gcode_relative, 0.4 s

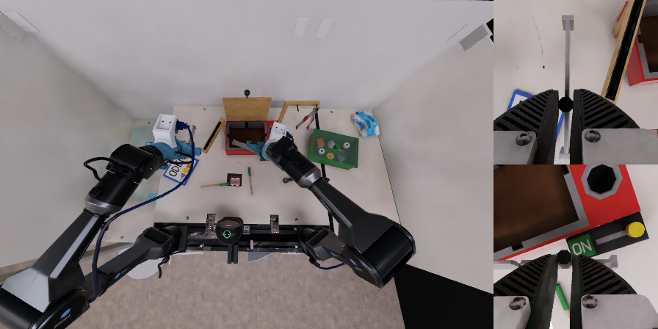R 339 -90 119, 38 7 -92, -28 -94 -19, 12. L 333 201 190, 55 -5 -83, -10 -100 -1, 12. Camera 115 -16 691, 28 -1 -96, 2 -100 1

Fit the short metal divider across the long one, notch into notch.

T1 G91 G1 X40.9 Y8.9 Z-0.1 A-9.5 B-10.1 C7.9 S0.0
T2 G91 G1 X0.0 Y0.0 Z0.0 A0.0 B0.0 C0.0 S0.0
